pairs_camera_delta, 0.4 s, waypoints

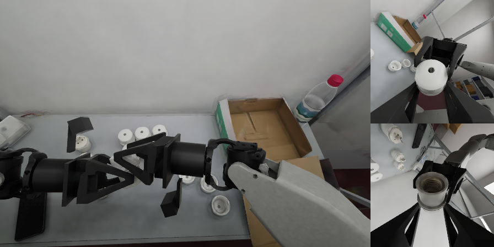R -107 53 335, -98 -7 16, -17 14 -98, 47. L -106 98 340, 98 6 18, 18 0 -98, 48. Camera 565, 3 -54 -84

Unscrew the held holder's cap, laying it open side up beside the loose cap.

R: position x=+0 y=+0 z=+6 rotation rx=-5.8 ry=-14.6 rz=-1.1 grip=-43 | L: position x=+2 y=+0 z=+5 rotation rx=+5.4 ry=+15.3 rz=+0.8 grip=-44
